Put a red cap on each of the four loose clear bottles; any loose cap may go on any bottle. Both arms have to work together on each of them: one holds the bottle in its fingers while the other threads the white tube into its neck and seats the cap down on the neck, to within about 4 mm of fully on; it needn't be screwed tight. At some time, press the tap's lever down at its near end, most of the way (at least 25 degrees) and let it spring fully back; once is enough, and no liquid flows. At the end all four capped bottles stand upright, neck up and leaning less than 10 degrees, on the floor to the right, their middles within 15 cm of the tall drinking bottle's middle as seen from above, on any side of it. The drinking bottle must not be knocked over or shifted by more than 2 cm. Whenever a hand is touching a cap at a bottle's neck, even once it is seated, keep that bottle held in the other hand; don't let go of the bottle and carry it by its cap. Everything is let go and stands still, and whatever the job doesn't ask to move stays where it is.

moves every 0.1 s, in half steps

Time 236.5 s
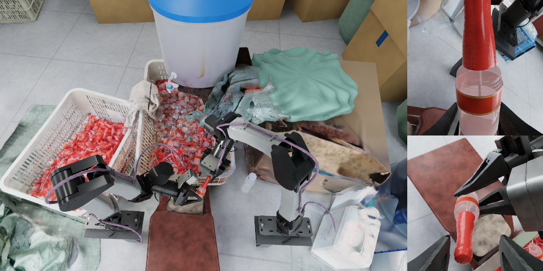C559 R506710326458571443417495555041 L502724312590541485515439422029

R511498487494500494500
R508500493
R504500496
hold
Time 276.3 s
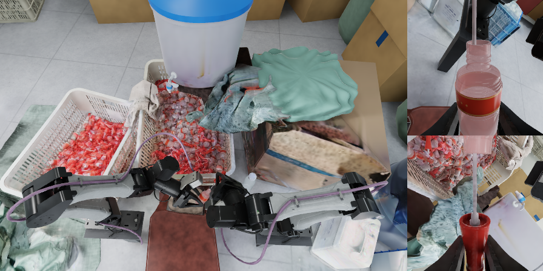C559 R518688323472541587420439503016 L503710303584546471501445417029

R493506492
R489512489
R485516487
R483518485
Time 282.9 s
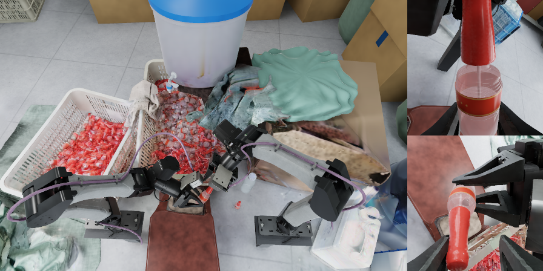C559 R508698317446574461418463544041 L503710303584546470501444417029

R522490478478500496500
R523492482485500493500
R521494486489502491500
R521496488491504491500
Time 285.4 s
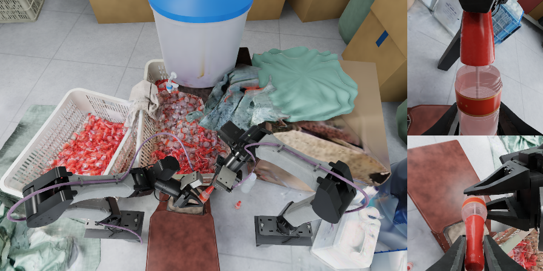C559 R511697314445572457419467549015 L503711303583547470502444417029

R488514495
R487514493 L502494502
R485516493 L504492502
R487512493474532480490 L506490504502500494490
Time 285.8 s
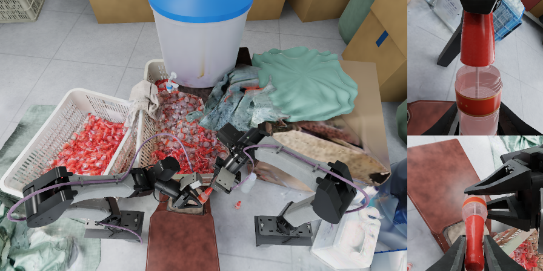C559 R511699314445572458420468550015 L502712303582548469503443418029

R490508495449566460490 L508486503503500492490
R490506497427594443490 L508484505503500492490
R492506497415608434490 L510484505503498492490
R492506497410614429490 L508484505503498492490
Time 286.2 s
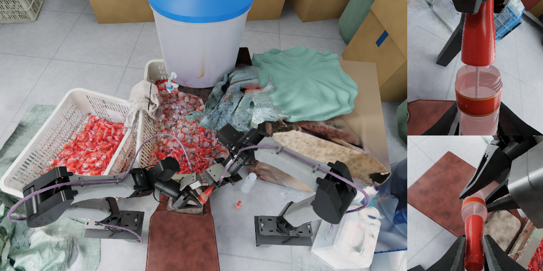C559 R511699313446573458446508583015 L502712302582548469503443418029

R492506497406616427490 L508484505503498492490
R492506497406618427490 L509484507504498494490
R492506497406618425490 L508486505504498494490
R492506497404620425490 L506488504
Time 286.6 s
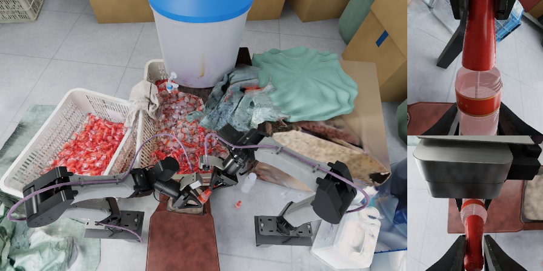C559 R511698312447573457508556583015 L502712303583547470502443418029

R494506496404620425490 L506490504
R494508496404620425490 L504490506
R492508499406620425490 L502492504
R492508501404620425490 L502492506
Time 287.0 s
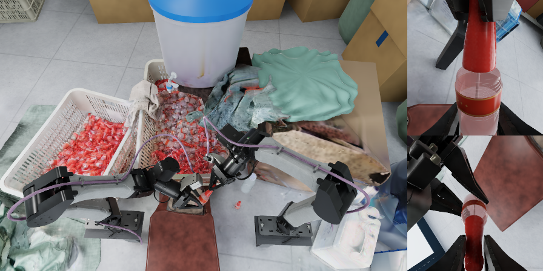C559 R511697311447572454566568531015 L503711302583546469500444417029

R492510501404620423490 L502494506
R500500500500500500490 L503496508
R500500500500500500490 L503496510
R500500500506492506490 L503498512502494502490
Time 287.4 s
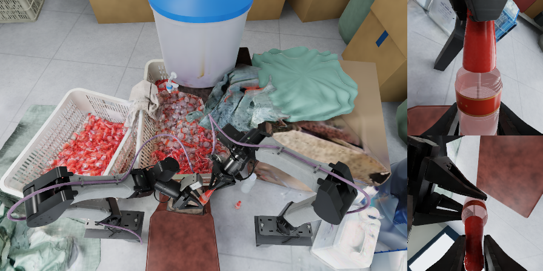C559 R511697311446571454578562505015 L503711302583545468499444417029

L501498510
R496502500 L501500508
R496502500 L501500508
R496502500 L501500508
R496502500500498500528 L501500508
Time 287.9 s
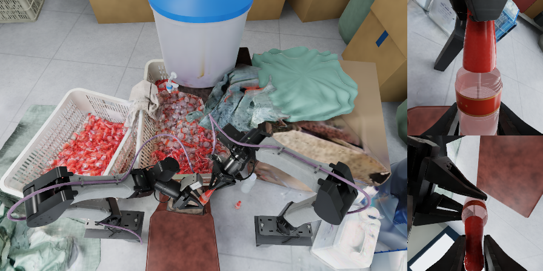C559 R511697311446571454578562504017 L503710302584545468499444417029

R496502500500498500528 L501500508
R496502500528466522534 L498500506
R498502502553434542513 L485524489493502511490
R498504502553438542507 L478540480489506515490
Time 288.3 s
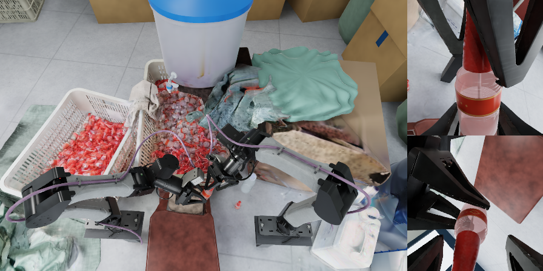C559 R510697311446571454570568522053 L506706305587542474500448415029

R498504502543458533500 L478540480489506515490
R496508502538478527500 L478538480491506515490
R494508502538490529500 L483532483491506513490
R490506507543496533500 L489520487494504506490
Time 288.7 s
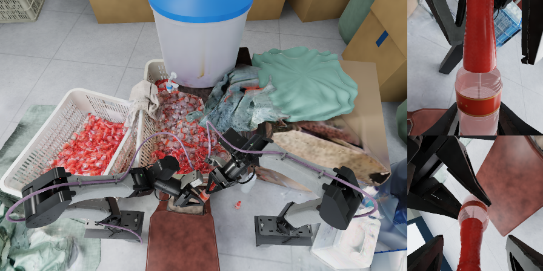C559 R511699309442570459557571541053 L504709304584546472502445417029

R483504513547502535500 L495510492
R477506520547504537500 L498504496
R474504522545508539500
R474502524543510541500 L502496500
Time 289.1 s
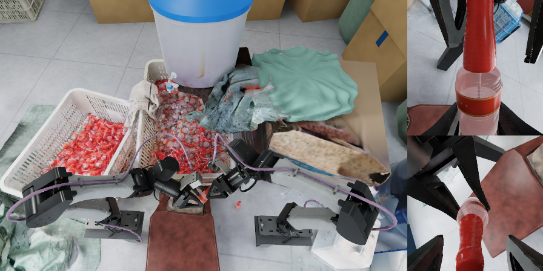C559 R510702308431567471546571553053 L503711303584546470502444417029

R472498522543510543500 L504496500
R470492522544510545500 L502496500
R468488523542510549500 L502496502
R466484523540510549500 L502496502
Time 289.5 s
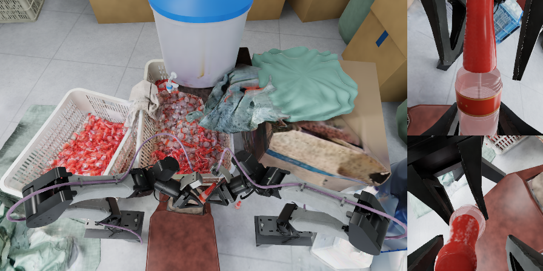C559 R509707306420557482535569563053 L503711303584546470502444417029

R468480523540510551500 L502496502
R470470524533510542500 L502496500
R472466524531510542500
R472464524531510544500
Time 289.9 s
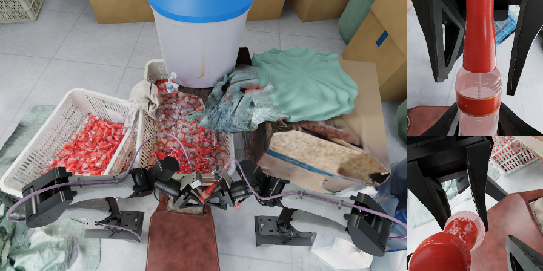C559 R506708306411545488525567570053 L503710303584546470501444417029

R477472518527508542500
R479472518525508538500
R480466522520508531500
R484462521518508525500
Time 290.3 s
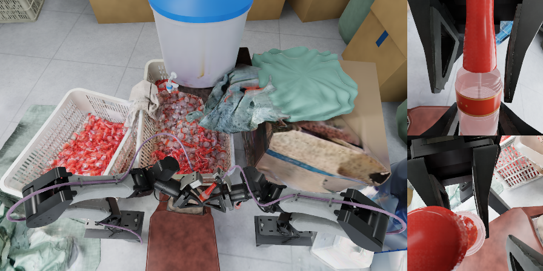C559 R505709306407534492517565574053 L503710303584546470501444417029

R487464519513508517500
R493474517511506511500
R495484514509506507500
R497484514509506507500
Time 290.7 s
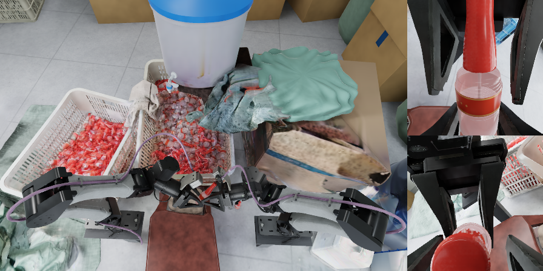C559 R504706307405531493515563576053 L503710303584546470501444417029

R497486512506506506500
R499492508504504504500
R500496506
hold
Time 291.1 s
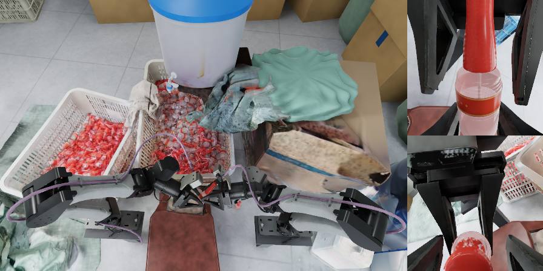C559 R503705308404529496515562577053 L503710303584546471501444417029

hold
hold
hold
hold
R502502496500500500481
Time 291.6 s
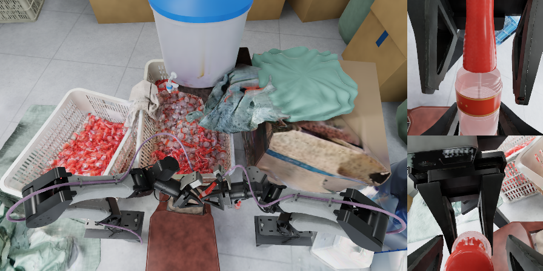C559 R503705308404529496515562577049 L503710303584546471501444417029

R504500496500498500481
R504500498500500500460
R502500498500500500465
R502502498498500498471
